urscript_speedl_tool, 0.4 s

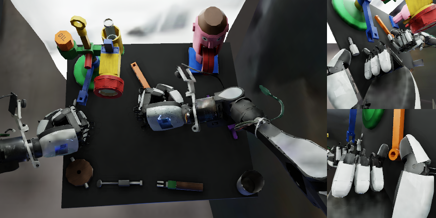R -31 832 381, -28 81 51, 89 1 46, 32, tips 42 95 61, 44 38 67, 24 70 -1, 38 69 -17, 50 68 -32. L -246 835 321, 4 70 72, 100 0 -5, 30, tips 22 -95 76, 22 -37 78, 20 -72 15, 37 -71 4, 53 -69 -8. Camera 854, 0 93 37, 100 0 0

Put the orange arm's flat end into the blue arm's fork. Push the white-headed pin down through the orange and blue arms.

speedl(in_tool([-0.002, 0.000, 0.029, 0.00, 0.00, 0.00]), a=5) # right
rq_move(177) # right
set_thumb([0.000, 0.000, 0.000]) # right
set_index([0.000, 0.000, 0.000]) # right
set_middle([0.000, 0.000, 0.000]) # right
set_ring([0.000, 0.000, 0.000]) # right
set_little([0.000, 0.000, 0.000]) # right
speedl(in_tool([-0.002, 0.005, 0.024, 0.00, 0.00, 0.00]), a=5) # left
rq_move(184) # left
set_thumb([0.000, 0.000, 0.000]) # left
set_index([0.000, 0.000, 0.000]) # left
set_middle([0.000, 0.000, 0.000]) # left
set_ring([0.000, 0.000, 0.000]) # left
set_little([0.000, 0.000, 0.000]) # left
